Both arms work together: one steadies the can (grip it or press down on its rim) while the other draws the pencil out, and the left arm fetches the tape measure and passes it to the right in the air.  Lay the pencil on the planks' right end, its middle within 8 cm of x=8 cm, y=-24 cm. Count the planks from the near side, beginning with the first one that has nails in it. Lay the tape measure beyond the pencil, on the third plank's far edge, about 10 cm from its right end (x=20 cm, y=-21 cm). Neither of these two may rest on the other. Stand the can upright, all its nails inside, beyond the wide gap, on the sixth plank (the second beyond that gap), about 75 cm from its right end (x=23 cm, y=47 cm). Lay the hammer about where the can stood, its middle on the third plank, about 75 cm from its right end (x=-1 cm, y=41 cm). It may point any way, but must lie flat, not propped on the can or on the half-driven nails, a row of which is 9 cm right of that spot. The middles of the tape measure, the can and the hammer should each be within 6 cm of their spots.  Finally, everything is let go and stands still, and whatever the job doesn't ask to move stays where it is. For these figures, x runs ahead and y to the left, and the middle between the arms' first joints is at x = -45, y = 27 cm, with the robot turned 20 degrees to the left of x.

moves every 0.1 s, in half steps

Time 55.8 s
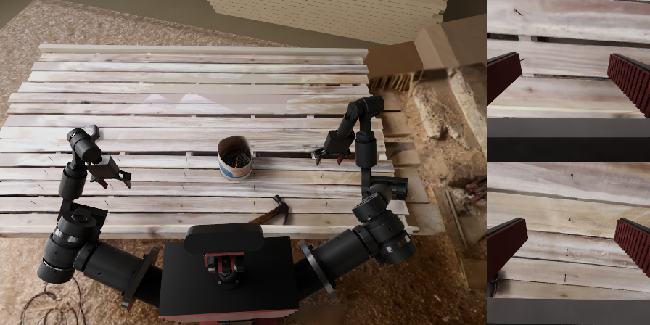C560 R591784414498600501600502507087e620752370 L368783384500600500600500504088e343754343

R490498503e496498504
R463494516504500502500e485494511
R426490530508502506500e469490522
R390482540510502509500e454482531
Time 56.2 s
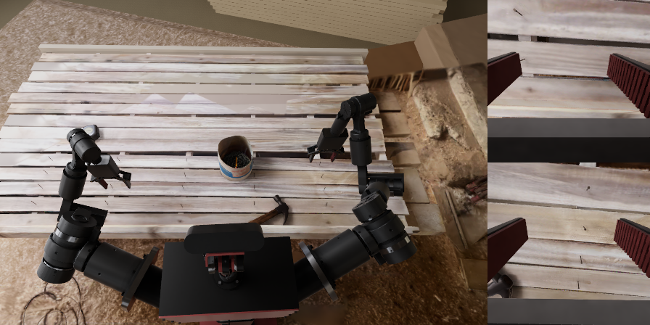C560 R581783419496600504600504504087e616750372 L368783384500600500600500504088e343754343

R357474544511500511500e442472541
R333464541513498513500e433464544
R320456532515500513500e427456546
R313450522515500513500e425448544
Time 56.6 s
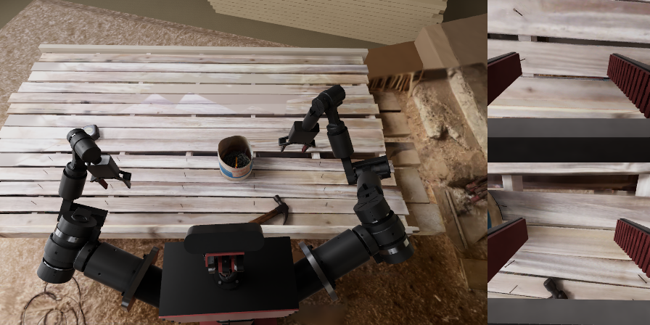C560 R547776427487598514599513502087e604743381 L368783384500600500600500504088e343754343

R315446508515498513500e426442542
R326446494515498511500e430438536
R345448485516500509500e436438530
R367454481514500509500e445442525
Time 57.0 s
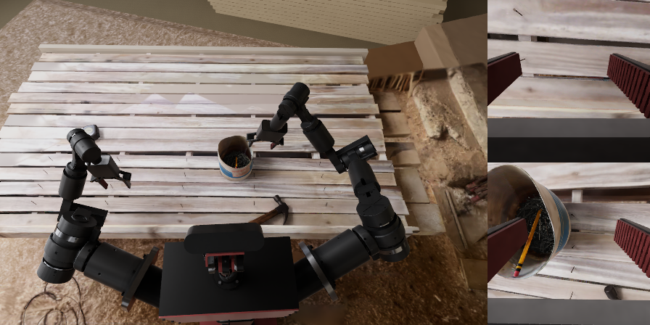C560 R513766426480595525598521501087e591732388 L368783384500600500600500504088e343754343

R393462480512500507500e457450518
R423474484508500504500e467460512
R457484490506498502500e482476507
R484492495e494490504
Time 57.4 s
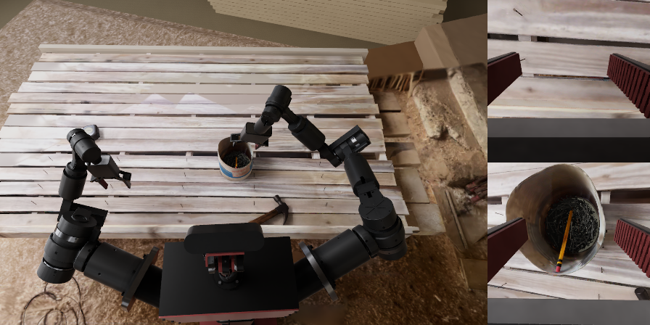C560 R499762423477593530597524502087e585725390 L368783384500600500600500504088e343754343

hold
hold
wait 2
L513502511502504498500e506502502
L556508539509514490500e525506513
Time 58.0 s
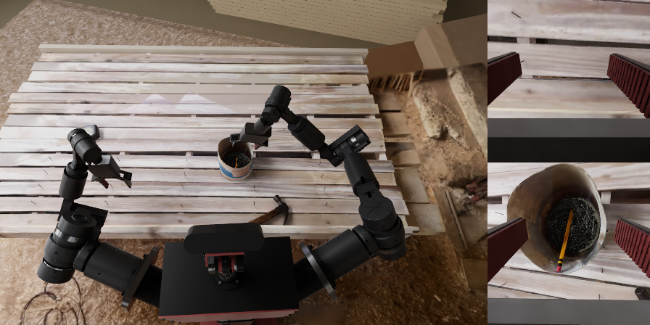C560 R499762423477593530597524502087e584724390 L371783386501600501600499501088e345754344

L612510576517524483500e551512525
L662506605523536477500e574514534
L701494623532546474500e594514541
L727476631540550474500e608510542
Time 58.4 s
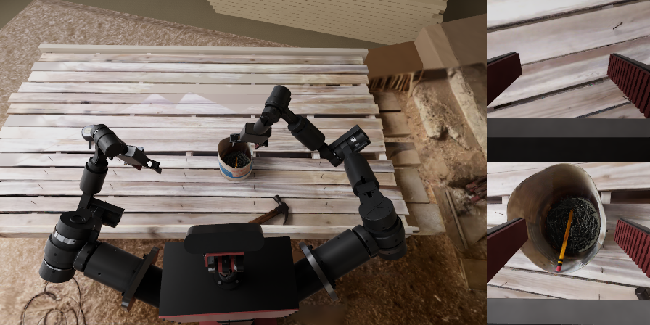C560 R499762423477593530597524502087e584724390 L405783409520596518595486471088e360757351

L741456626545552476500e614504538
L742438610547552481500e614496534
L727426589547548487500e609490528
L699422565545540490500e593488521
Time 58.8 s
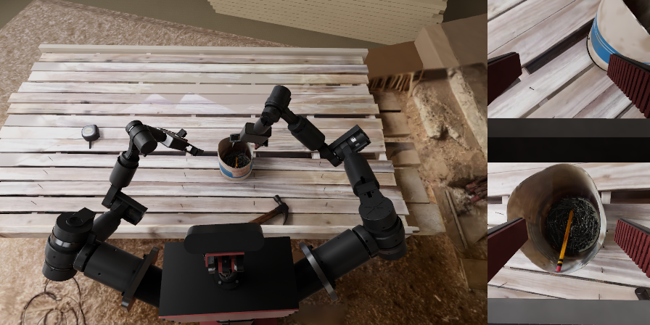C560 R499762423477593530597524502087e584724390 L451770430541583538576492435088e381756357

L654432541537532492500e571488512
L593456521522520495500e544492506
L538482508508506498500e520496503
L508496502
